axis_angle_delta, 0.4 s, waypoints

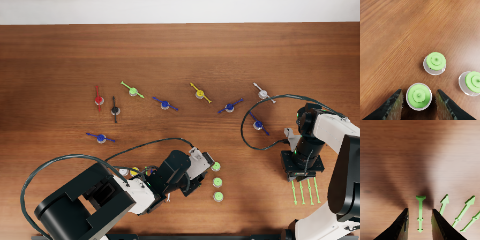R 192 -294 17, -33 -1 -95, 1 -100 0, 23. L 219 -23 16, 40 -62 -68, -84 -55 1, 35. Camera 9 28 897, 38 1 -92, 0 -100 -1

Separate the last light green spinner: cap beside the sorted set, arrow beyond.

right position: 0.2 0.0 2.2; rotation: 0.02 -1.00 0.03 0.4; gripper: 2.4
left position: 1.8 1.6 3.9; rotation: -0.03 -0.07 1.00 11.4; gripper: 3.4
